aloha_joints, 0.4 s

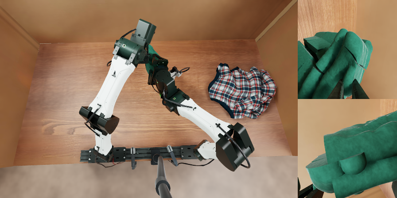R joints 39 88 57 14 21 111, 410 -7 266, 93 27 -26, -31 19 -93, 95. L joints -30 117 135 -72 -16 -113, 454 47 316, 63 -3 -78, 78 0 63, 9. Camera 23 19 894, 32 0 -95, -2 -100 -1
[-0.532, 2.045, 2.355, -1.250, -0.279, -1.979, 0.09, 0.676, 1.528, 1.003, 0.242, 0.362, 1.945, 1.00]

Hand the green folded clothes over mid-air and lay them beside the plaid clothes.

[-0.532, 2.045, 2.355, -1.250, -0.279, -1.982, 0.00, 0.634, 1.603, 1.073, 0.276, 0.330, 1.921, 1.00]
